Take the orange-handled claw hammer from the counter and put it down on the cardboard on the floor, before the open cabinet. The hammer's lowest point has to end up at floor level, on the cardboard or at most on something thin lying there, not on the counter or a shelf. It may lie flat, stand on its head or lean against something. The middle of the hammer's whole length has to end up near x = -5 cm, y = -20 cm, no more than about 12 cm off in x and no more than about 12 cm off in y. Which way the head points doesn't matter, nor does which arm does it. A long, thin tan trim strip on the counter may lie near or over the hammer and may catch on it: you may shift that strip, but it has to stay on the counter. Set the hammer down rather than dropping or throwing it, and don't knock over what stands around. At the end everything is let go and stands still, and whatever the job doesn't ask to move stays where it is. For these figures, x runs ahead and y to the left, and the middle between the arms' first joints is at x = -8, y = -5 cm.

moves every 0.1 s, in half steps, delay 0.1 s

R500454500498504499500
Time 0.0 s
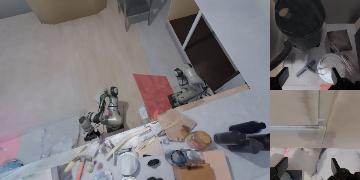C570 R389934271514588455404501471088e422922401 L696934315515588455404501470088e632888451

R500408500496506499500
R502378501496506499500
R502386501499506498500e508430477
R500390500496506499500e515436477
R501390504498508499500
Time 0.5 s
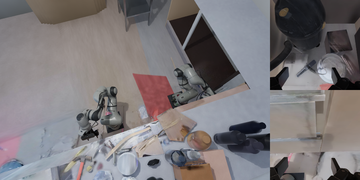C570 R388910270513586450403500476088e420913398 L696934315515588455404501470088e632888451

R503390503496508499500
R502390501496506499500
R500390500496506499500
R502388501496508499500
R502388501496508499500
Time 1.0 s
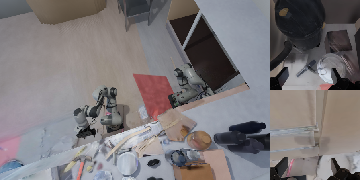C570 R388881271509583445401500483088e421899391 L696934315515588455404501470088e632888451

R503390503496508499500
R503390503496508499500
R502388501496508499500
R502388501496508499500
R502388501496510499500
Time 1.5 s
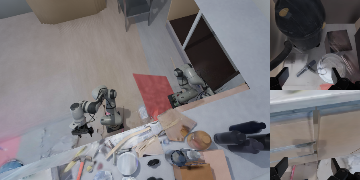C570 R388852271505580440400499491088e421885380 L696934315515588455404501470088e632888451

R504390501496510499495
R505388497496510499495
R506390485496510499494
R509390476496512499500
R515406452496512499494
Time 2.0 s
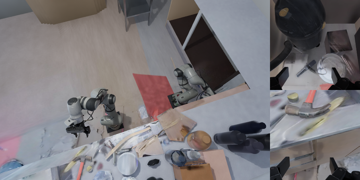C570 R389824269499577436400500502082e420871362 L696934315515588455404501470088e632888451

R518420435498512499500
R517458426500510500492
R515482432500508500500
R515496438498508499500
R508496463
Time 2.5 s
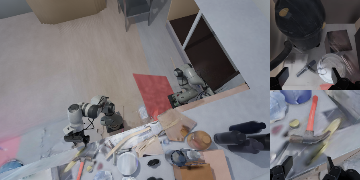C570 R393810252493576435401500512073e421862340 L696934315515588455404501470088e632888451

R504502455502504501495
R503504445502506501495
R505502429
R506502450500504500500
R500500469500504500495
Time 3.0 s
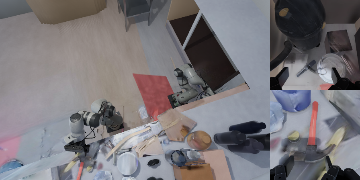C570 R394811237490576436401500516068e422861333 L696934315515588455404501470088e632888451

R499502475500504500495
R500504465
R499504466
R499500481
R500500485
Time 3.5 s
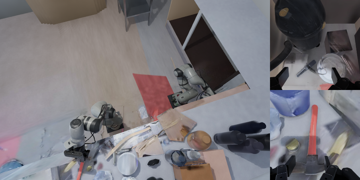C570 R394812230488577437402500518062e422860329 L696934315515588455404501470088e632888451

R500500484500502500500
R501500482
R500500485
R500500485
R500500492501502498500
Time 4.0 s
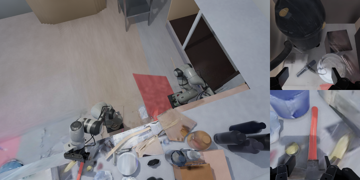C570 R394813226488577437402499519062e422860326 L696934315515588455404501470088e632888451

R502500494
hold
hold
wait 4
R494514477502500501492
R488528455504500499492
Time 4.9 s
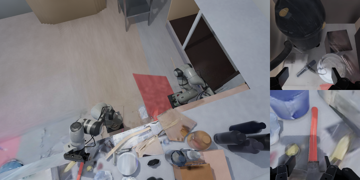C570 R394813225488577438402500520062e422860325 L696934315515588455404501470088e632888451

R483540441506500500488
R486540448508500500494
R490542462509500498491
R489546464509500498500
R491540473507500498500
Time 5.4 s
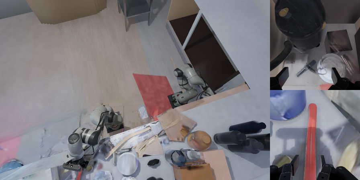C570 R391824213488582444402500520046e422860320 L696934315515588455404501470088e632888451

R495530482504500499500
R498516493
R499512496502500501500
R500504500502500501460
R502502501500500500460
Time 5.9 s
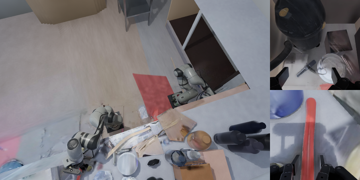C570 R389830209489584447402500520043e422860319 L696934315515588455404501470088e632888451

R502502501500500500460
R502504501500500500469
R498504499502500501474
R498506499502500501474
R498504501502500501474
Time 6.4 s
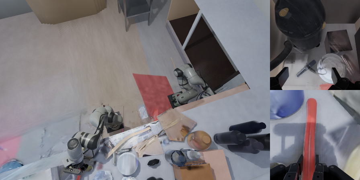C570 R390830209489584446402500520026e422860319 L696934315515588455404501470088e632888451

R498504501
R498504499
R498504499
R498504499
R499478512496500501490
R498450522491500504490
R499430539484500504490
R504434545485500502490
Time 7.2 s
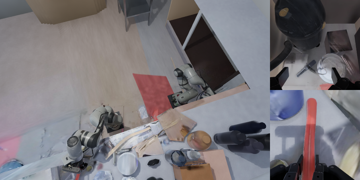C570 R389824212488582444402500520026e422860319 L696934315515588455404501470088e632888451

R503448547487500501490
R505448549489500503490
R504468530493498502490
R504488509
R500498492
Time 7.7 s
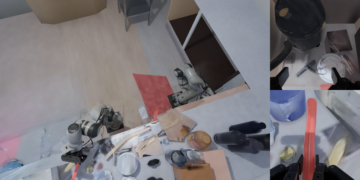C570 R390813223488577438402500520026e422860322 L696934315515588455404501470088e632888451

R500492494
R499488502
R499490502
R500494500
R501492498
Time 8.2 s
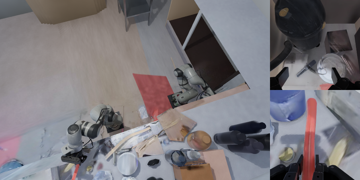C570 R390814222488577438402500520026e422860323 L696934315515588455404501470088e632888451

R502492499
R502492499
R502492499
R506488529496502501490
R511484557493502502490
R513482579493500502490
R509488550
R506492539
R512490547497502503490
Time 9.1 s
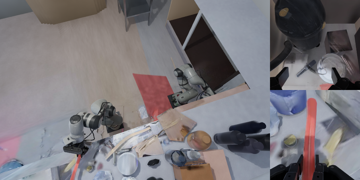C570 R392812236487576436402501520026e422861334 L696934315515588455404501470088e632888451

R517486573495502503490
R513488558
R508494544496502501490
R511494543
R518492569495502503490
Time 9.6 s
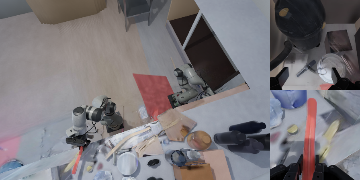C570 R395811249486575435402500521026e424862343 L696934315515588455404501470088e632888451

R515492556
R512496545
R515496544496502501490
R520494570
R515494556
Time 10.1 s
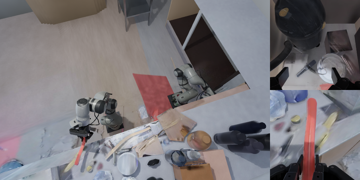C570 R399810264486574434402501522026e425865351 L696934315515588455404501470088e632888451

R514500546
R515500542
R523498567495500503490
R518496555495500503490
R517502542
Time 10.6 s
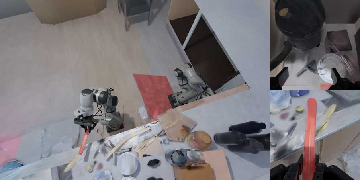C570 R403811281486573433402501521026e427869360 L696934315515588455404501470088e632888451

R520506541
R528506564495500503490
R520504553
R522510539
R526514532498498499490
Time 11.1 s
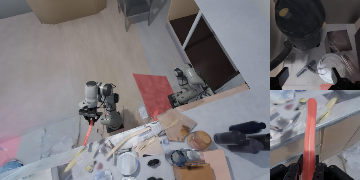C570 R409814294486572432402500521026e429874368 L696934315515588455404501470088e632888451

R537518552
R526512547
R528518535498498501490
R534522526499496502490
R541530545498496501490
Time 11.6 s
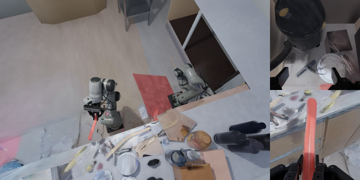C570 R416819304487573433402500518026e431879375 L696934315515588455404501470088e632888451

R529518537
R530522525498496499490
R536530519500494500490
R547538534498494501490
R533526530
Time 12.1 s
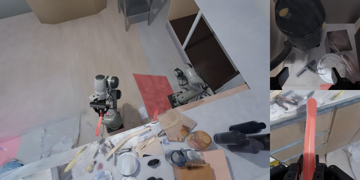C570 R425827314490573433401500514026e433887382 L696934315515588455404501470088e632888451

R532528519498496499490
R537532510500494500490
R547542524498494499490
R535528524
R531530515498496499490
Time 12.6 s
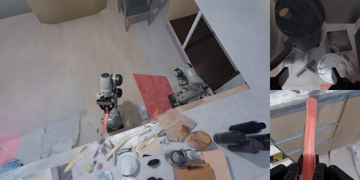C570 R435837321493573432400500510026e435897390 L696934315515588455404501470088e632888451

R535536508500494500490
R548548515500492500490
R534532518496496501490
R530530511498496499490
R535536508500494500490
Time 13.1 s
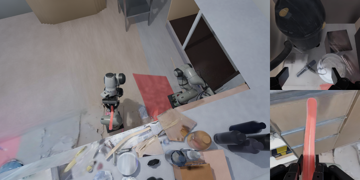C570 R444848326497574433400500504026e436907395 L696934315515588455404501470088e632888451

R548548515498494499490
R533534516
R528532510498496499490
R534538505500494500490
R544550512500494500490
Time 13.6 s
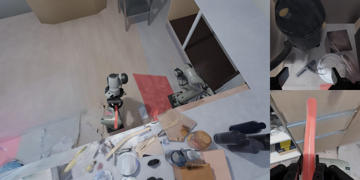C570 R453858330501575434400500499026e437916399 L696934315515588455404501470088e632888451

R532536513e488540513
R529534508498496499490e483534510
R534538505500492500490
R543552510498494499490
R531536509
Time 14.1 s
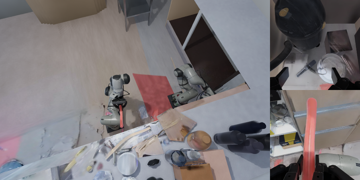C570 R463871334504577436400500494026e435925401 L696934315515588455404501470088e632888451

R530534504498498499490e486532506
R534538503501494498490e471528506
R541554509501494498490
R526538510
R528536504496498499490e437518501
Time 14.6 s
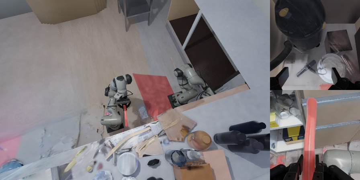C570 R471883338506577437401500490026e430934403 L696934315515588455404501470088e632888451

R535542502500496500490e397498496
R541556509501492498490
R520536510499494498490
R525534499498498499490e446502491
R538544496e453500489
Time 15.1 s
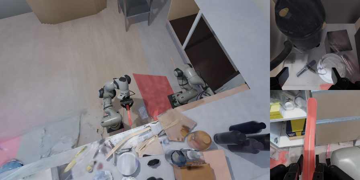C570 R478895341509578438401500486026e412937402 L696934315515588455404501470088e632888451

R545560504498496499490
R521538508499494496490
R514538502e449502483
R525548499498500499490e449496482
R533564501498496499490
